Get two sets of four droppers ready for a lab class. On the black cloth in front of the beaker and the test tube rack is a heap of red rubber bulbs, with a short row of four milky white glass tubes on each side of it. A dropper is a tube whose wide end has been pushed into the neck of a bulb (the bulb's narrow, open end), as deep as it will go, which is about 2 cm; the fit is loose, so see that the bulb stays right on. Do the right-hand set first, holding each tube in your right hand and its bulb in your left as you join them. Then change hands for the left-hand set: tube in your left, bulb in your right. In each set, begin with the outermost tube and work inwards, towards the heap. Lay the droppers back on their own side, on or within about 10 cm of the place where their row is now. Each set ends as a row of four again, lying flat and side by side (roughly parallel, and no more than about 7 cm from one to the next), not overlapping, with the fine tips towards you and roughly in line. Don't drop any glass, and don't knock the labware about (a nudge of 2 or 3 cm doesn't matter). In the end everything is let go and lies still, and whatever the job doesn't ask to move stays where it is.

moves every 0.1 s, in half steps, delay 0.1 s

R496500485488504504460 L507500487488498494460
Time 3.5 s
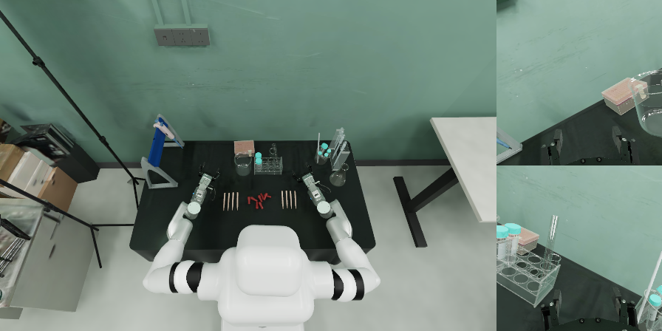C558 R564791429467509594587464534071e608769292 L450790430526507596592529473072e413766291

R494498471476506509460 L511500473476496489460
R489494455473506511460 L520494458473498489462
R490496449472506513475 L524494450473498489481
R484500443470506511487 L532496441471498490492
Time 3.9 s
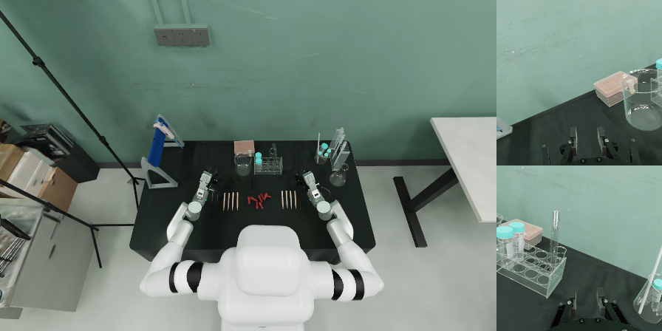C558 R563792423470522593590476535025e610768288 L453791424524522595594517472027e411765287

R483498441471506508495 L535498438470500491500
R481498438472504507500 L538498436471500493500
R482498437472502507500 L535496435472500494500
R490500459483502504500 L526496459483502495500
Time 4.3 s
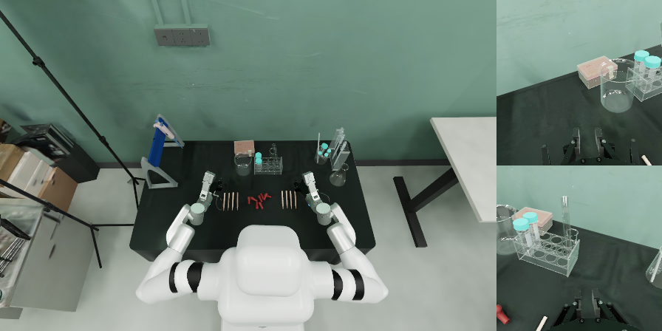C558 R559792411471540587593490535016e612767282 L460792411525541588595504470023e409764281

R490498462483502501500 L524496460483502498500
R487504449474502500500 L528504446474502500500
R486494460484500503500 L526496459484502500500
R486496460483500501500 L528496459484502500500
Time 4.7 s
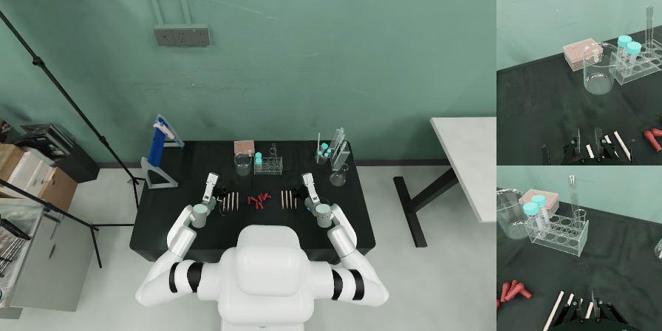C558 R557792402472553580593496536016e612768279 L465792402527553581595499469023e410764279

R485504447473502499500 L534502444473502501500
R487494465482500500500 L530494460483502501500
R486494467483500498500 L528490467486502501500
R488500460478502495500 L527500457479502506500
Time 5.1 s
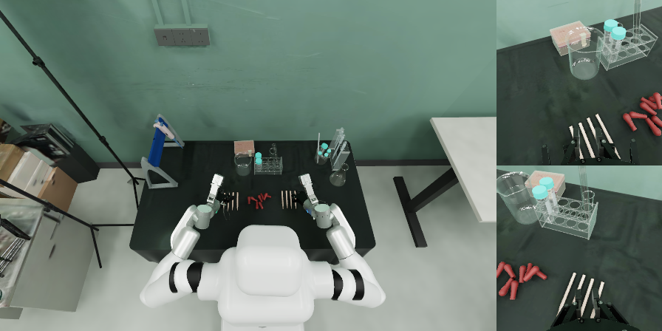C558 R555794393473565571594501535016e609769279 L470793393526565571595497468023e413766279

R485492469485500497500e491506515 L529494469485502504500e514510520
R488492476487500497500e508494522 L525492474487502503500e512508524
R495498475485500491500 L515498475486504509500
R492496478487500493500 L521496478487504506500
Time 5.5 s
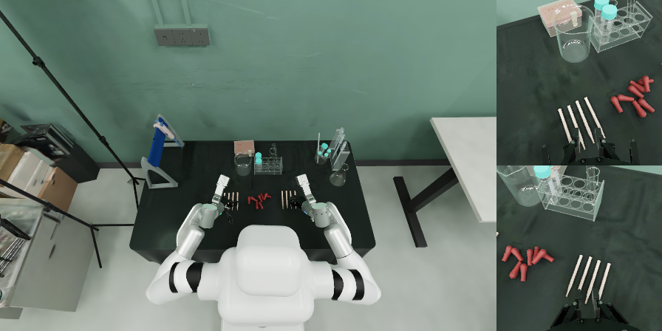C558 R552794386475575562594503534016e608770282 L474794385523575562595497468023e416768282

R495494484491498492500 L517496483491502505500e476484540
R498496491496498495500e528476521 L505496493497502505500
R498496491493500495500 L504498492494502505500
R501500489491500492500 L506500488489502506500
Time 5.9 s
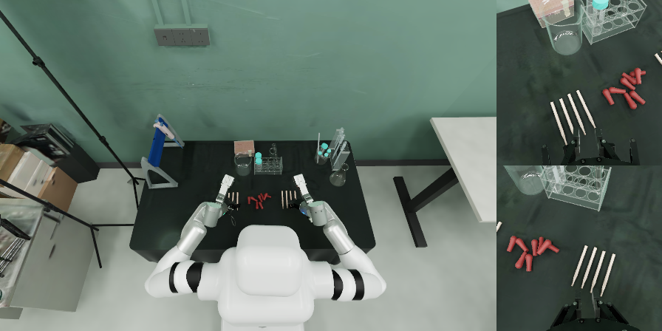C558 R551794382478580556594502534016e612767287 L477794382522580556594497467023e414767288

R494496489491500495500e512482531 L508498491491502508500e487486541
R497498490491500495500e523472535 L504498492492502509500e487486541
R501498492491500492500 L504498492491500508500
R502498496495500494500 L502498496494500505500
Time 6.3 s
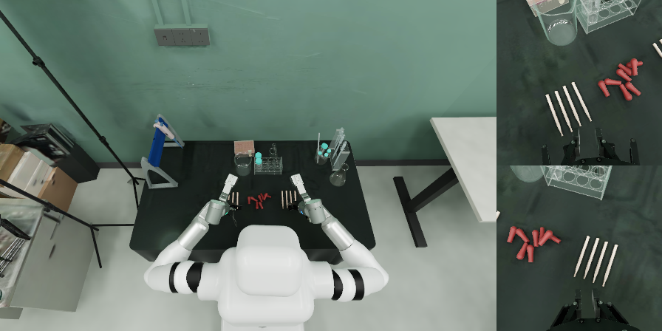C558 R550794379481585549594501534016e614763293 L478794379519585550594499466023e413765294

R503496503e517480515 L504498502e485484520
Re516482507 Le482484512
R504500502 L494500502
hold
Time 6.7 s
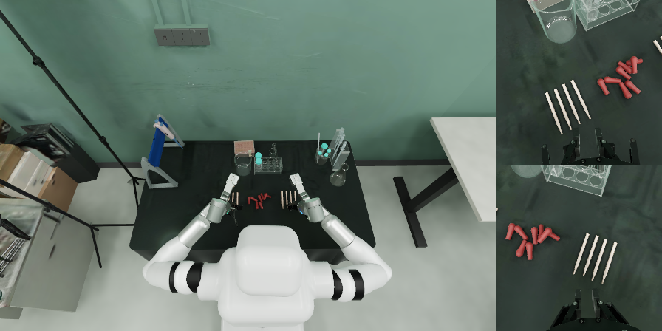C558 R550794379482586548594500534016e616761296 L479794379518586548594500466023e411763297

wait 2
R508510509496510498500 L510500510510512497500
R514520520490518498500 L521500519519526492500
R517532533490520498500e500484538 L521510514516532492500e428436507
R523542544490520498500e503478542 L518514516515534493500e418414526
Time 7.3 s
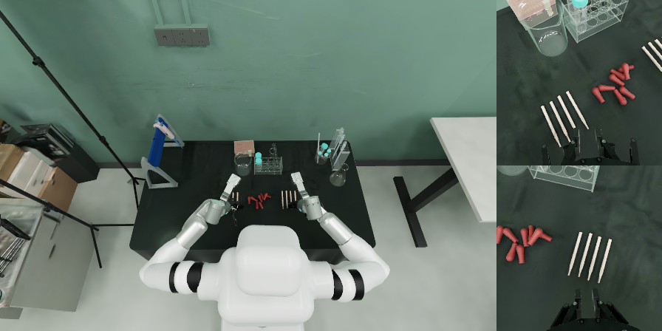C558 R552797381487588546597500526016e615761299 L483793381528580553589498455023e408761296

R531548547492520496500 L507514518510534500500
R528550547492520496500 L508514516506534501500
R513536528494514499500e498486530 L506506513504522499500
R510538528493514501500e502478534 L503508513501524502500
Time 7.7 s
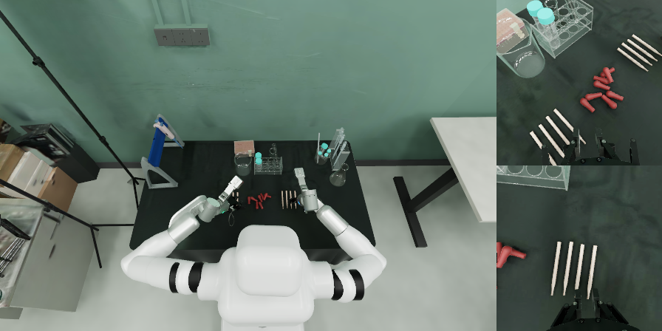C558 R557807390495591541599500513016e613760305 L486796384543576550576499435023e397748301

R522546536490518498500 L513510513500534503500e488462539
R515546531490522498500 L508510519499536506500
R504538520490522500500e481494536 L508510519498538507500
R499532514493512501500e496484529 L511510520498536507500
